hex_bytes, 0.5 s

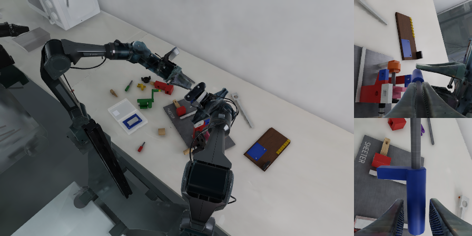R 104 692 566, -12 69 71, 72 -43 54, 27. L 38 643 617, 83 49 -26, 31 -80 -51, 7. Camera 907, 0 81 58, 100 0 0

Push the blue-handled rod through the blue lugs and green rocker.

8027F75F37FF80983A9AC8007F78098057FB7FBFFF
